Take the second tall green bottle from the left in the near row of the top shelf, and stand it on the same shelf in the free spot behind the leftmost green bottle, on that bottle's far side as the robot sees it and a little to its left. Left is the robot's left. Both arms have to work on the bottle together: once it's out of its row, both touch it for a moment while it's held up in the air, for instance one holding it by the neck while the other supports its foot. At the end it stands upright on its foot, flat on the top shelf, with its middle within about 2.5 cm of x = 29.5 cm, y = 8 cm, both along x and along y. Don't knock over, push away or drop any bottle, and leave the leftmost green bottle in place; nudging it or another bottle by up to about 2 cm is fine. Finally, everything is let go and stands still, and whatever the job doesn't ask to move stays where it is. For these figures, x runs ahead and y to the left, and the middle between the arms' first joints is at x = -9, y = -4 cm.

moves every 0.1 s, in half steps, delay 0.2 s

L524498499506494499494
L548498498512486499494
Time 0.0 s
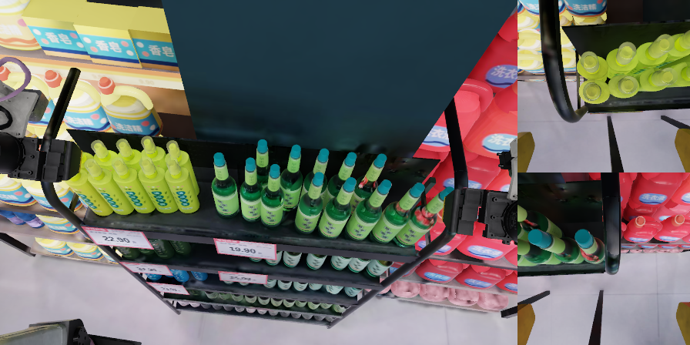C561 R588636306506588547599500488094 L412638331507589545599499488094

L593498489520486498484
L619490482528484495488
L633490482532484494482
L634492490532482494488
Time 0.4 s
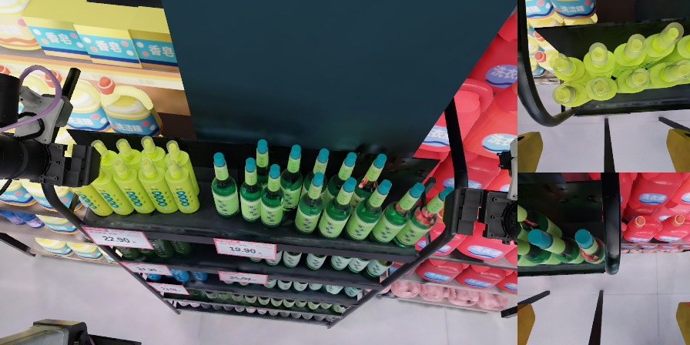C561 R588636306506588547599500488094 L424640329508588548599499485080

L634492496531482492481
L635488498533482490487
L639490497531484490482
L641496497531486490488
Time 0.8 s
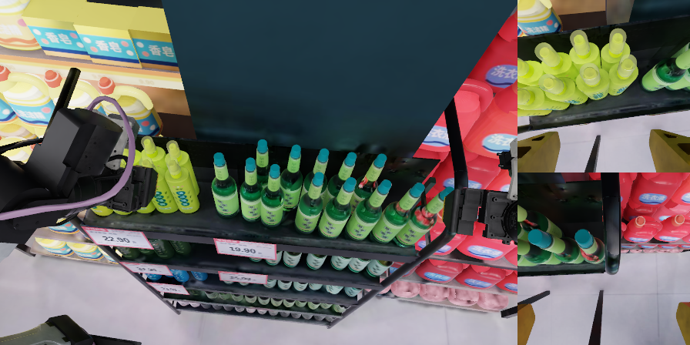C561 R588636306506588547599500488094 L451640323514581557598499478056

L643504503527488491487
L646504510527490489492
L626504523521490489494
L604508528517490490500
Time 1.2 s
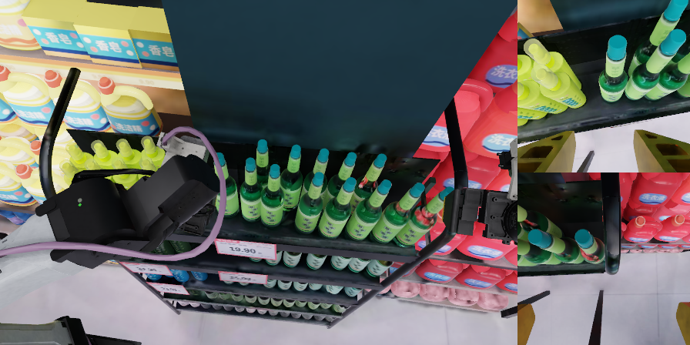C561 R588636306506588547599500488094 L477645319516576563597501474037

L566502526511492493500
L539498521510494497500
L516488514508494497500
L507484511508494497500
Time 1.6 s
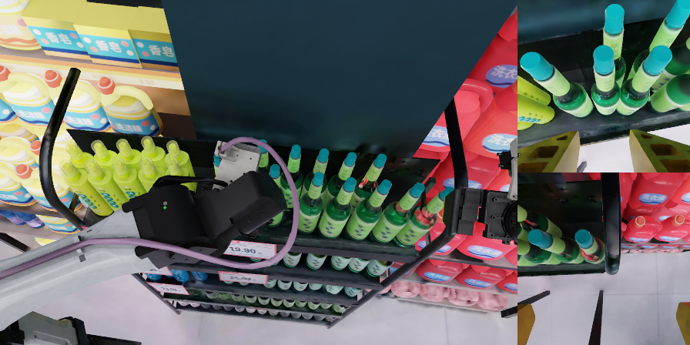C561 R588636306506588547599500488094 L493650321517573566597500475033

L503486508508494497500
L501488508508494499500
L501488508508496499500
L501490506508496499500
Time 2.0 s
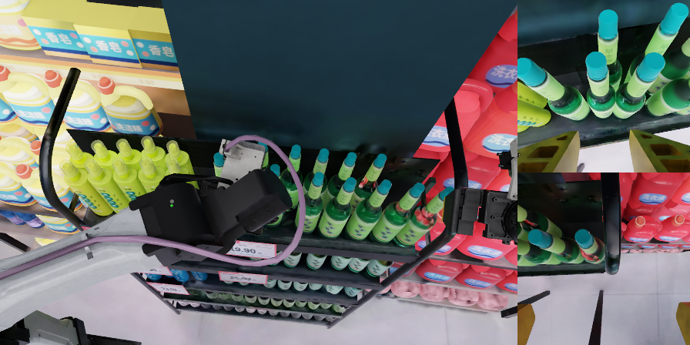C561 R588636306506588547599500488094 L495650322518573566597499475033

L501490506506496499500
L500492504
L500496504
hold
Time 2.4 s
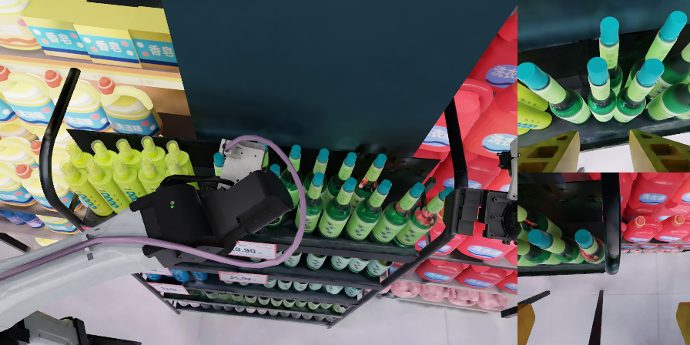C561 R588636306506588547599500488094 L495648322517571569597500476033

hold
hold
L506520517500502500500
L513540537500506498500
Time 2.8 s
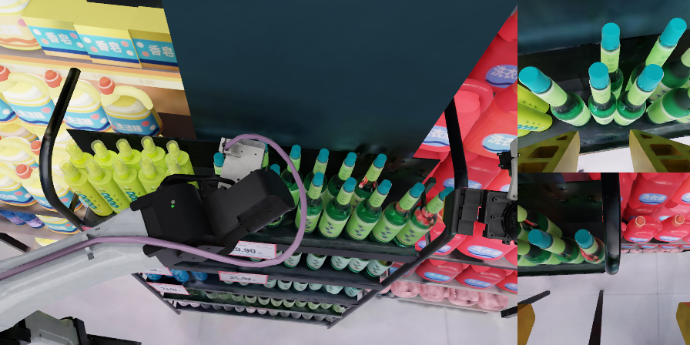C561 R588636306506588547599500488094 L495648323516570569597500477033

L513556561
L510568579496504502500
L513550575
L517532560496506498500
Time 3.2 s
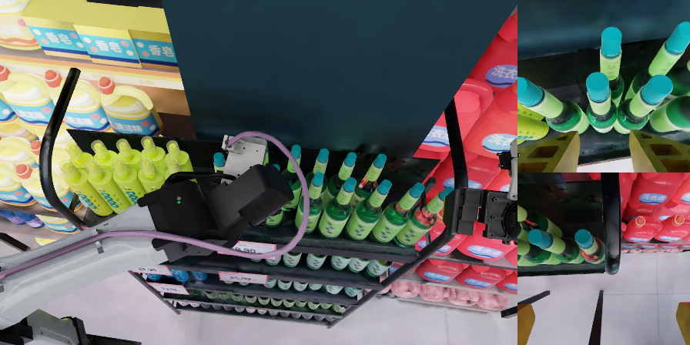C561 R588636306506588547599500488094 L496652328516569570598499478033

L515516537498508496500
L513506525498506496500
L509500511498506496500
L506500501498506498500
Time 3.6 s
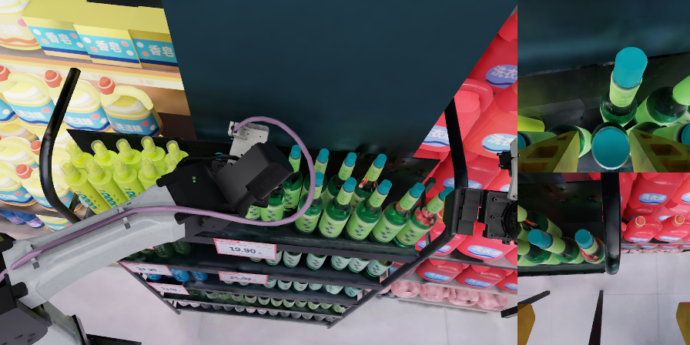C561 R588636306506588547599500488094 L496658337514570570598501479033

L504500500496504498468
L504500500496504498468
L504502500496504498479
L502502500496504497479
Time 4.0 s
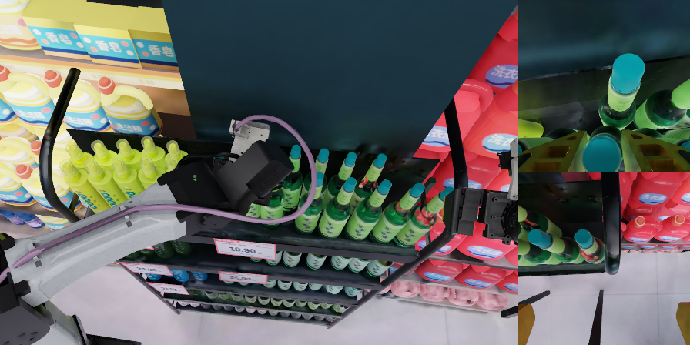C561 R588636306506588547599500488094 L497658338514570570598501479023

L502502500496504497479
L502502500498504496490
L502502500496504497490
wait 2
L502502498
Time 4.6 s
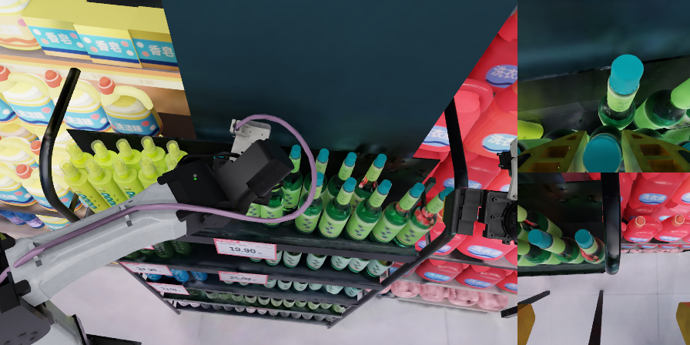C561 R588636306506588547599500488094 L497658338515570570598501478023

L502500496
L502500496
L502500496
L502500496
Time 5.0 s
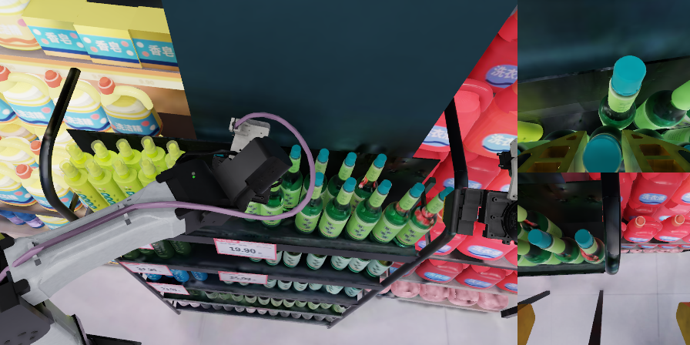C561 R588636306506588547599500488094 L497658339516570569597501478023

L502500496
L502500496
L502500496
L502500496
R467496508515494504500 L502486496
R433492516527488509500 L502470496
R385490516544478513500 L502440496
R355478518558472515500 L500410498
R337474520567468518494 L501378506510506499490
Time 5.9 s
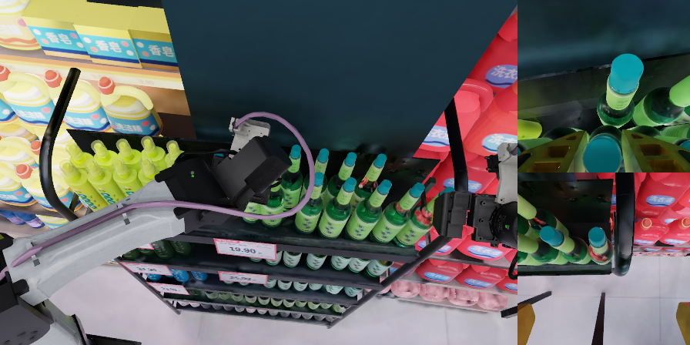C561 R582638306503587550600501492094 L497658337517572567597500476023

R336468526569470522494 L497360510514514498490
R337466532569470524494 L497350508516524500490
R337462536570472526500 L495344511514532502490
R333458534572470528500 L492350497515542504490
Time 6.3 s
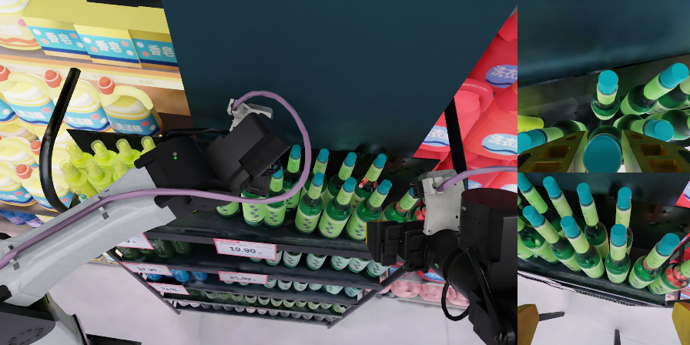C561 R553640304481570569598507520088 L498643335523574563595496470023

R330452531574468527500 L489360477513550505490
R330448527572468531495 L473390443513556506490
R331442521573468533495 L462416416511560509490
R332442528562474533500 L420452437509548511490
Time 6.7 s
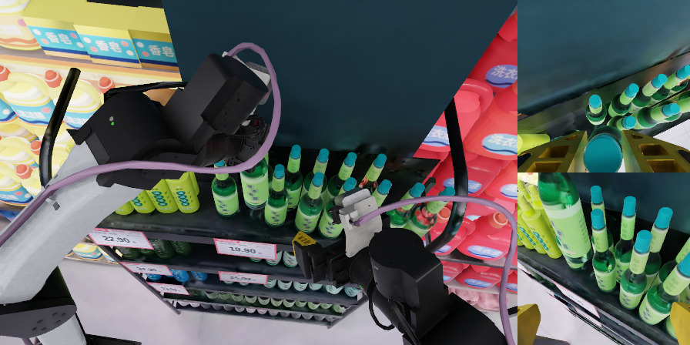C561 R524644305457549576588506547086 L498619332539571558586494450023

R333442532556478531500 L383454464511532507490
R354448538539488525500 L373450495516516500490
R378456537529494523500 L387446514522508495490
R415446530521500522500 L429454515522508495490
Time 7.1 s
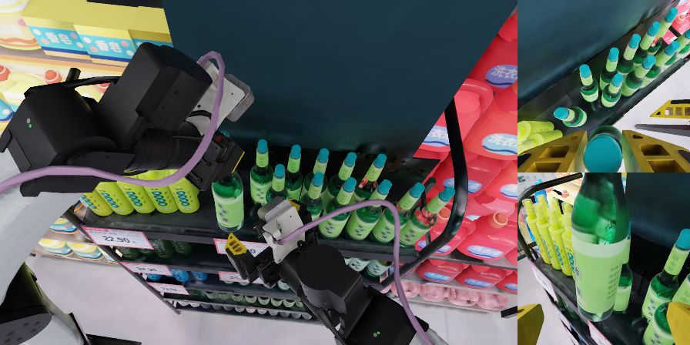C561 R496648308440531574577500563082 L486616323547576544573494432023

R439438528517502520500 L462466515518510496490
R468438516514502518500 L486472514518508496490
R483448510512502515500 L495472513518506496490
R491458505510502513500 L497468510520502496490
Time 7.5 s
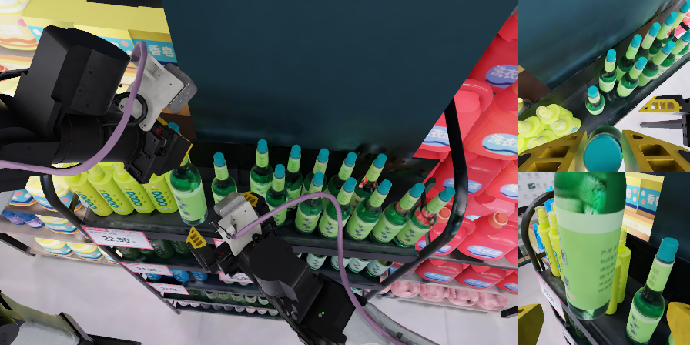C561 R482649312437525573576499565082 L473613323548575545572495431023

R493462505509502511500 L497460512521500493490
R493464505509502509500 L496460515521500493490
R492466503507502509500 L496460515521500493490
R492468503507500507500 L496462515519498494490
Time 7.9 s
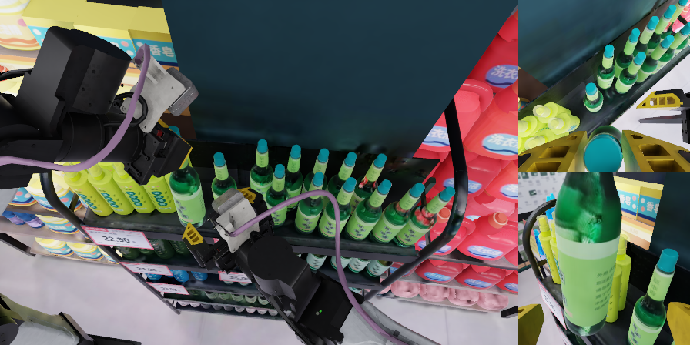C561 R481648312437523574576500565082 L473615323549576543571494430023

R494478503505500505500 L498468514516498496490
R498490502 L498478514512496497490
L499486512508496499490
L499496510
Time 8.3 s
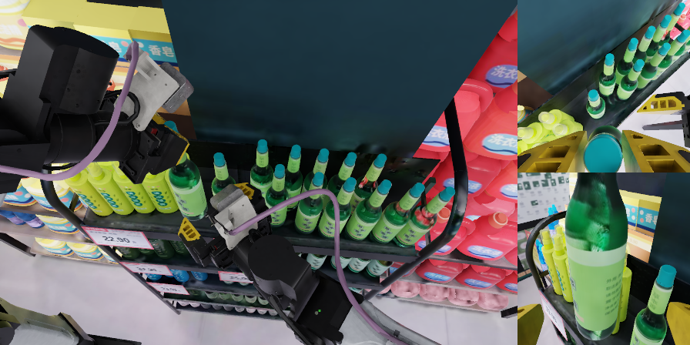C561 R480643313436518575576500565082 L473611323551572547570497428023

L499500506
L500500502
hold
hold
